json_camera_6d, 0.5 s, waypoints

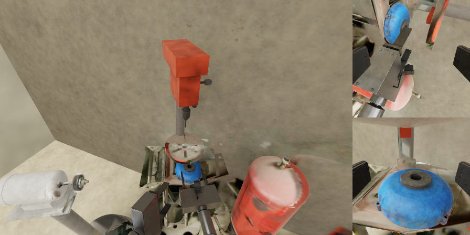R 78 280 837, -17 -55 82, 99 -10 14, 94. L -40 314 673, 43 -25 87, -7 -97 -25, 94. Base. Camera 1692, 0 -81 -59
{"right": {"position": [0.078, 0.280, 0.837], "rotation": [-0.001, -0.832, -0.555, 0.985, -0.096, 0.141], "gripper": 0.094}, "left": {"position": [-0.040, 0.314, 0.673], "rotation": [-0.899, -0.046, 0.435, -0.069, -0.967, -0.246], "gripper": 0.094}, "base": [0.000, 0.000, 0.000]}

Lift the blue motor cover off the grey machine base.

{"right": {"position": [0.067, 0.259, 0.911], "rotation": [0.000, -0.833, -0.553, 0.985, -0.096, 0.146], "gripper": 0.094}, "left": {"position": [-0.040, 0.314, 0.673], "rotation": [-0.899, -0.047, 0.436, -0.069, -0.966, -0.247], "gripper": 0.094}, "base": [0.000, 0.000, 0.000]}
